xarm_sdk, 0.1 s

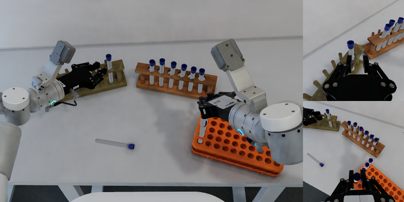R 458 -93 242, 69 34 -64, 45 -89 2, 14. L 645 178 122, 69 -66 -30, -69 -72 0, 23. Camera 24 7 878, 56 3 -83, 1 -100 -3
right.set_servo_cartesian([458.2, -92.5, 241.9, 178.5, -50.1, 27.8])
right.set_gripper_position(164)
left.set_servo_cartesian([644.7, 178.0, 121.8, 179.4, -72.8, -43.1])
left.set_gripper_position(269)

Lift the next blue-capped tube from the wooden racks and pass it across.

right.set_servo_cartesian([458.1, -92.2, 242.0, 178.5, -50.0, 27.7])
right.set_gripper_position(0)
left.set_servo_cartesian([647.8, 182.1, 117.7, 179.5, -72.8, -42.8])
left.set_gripper_position(265)
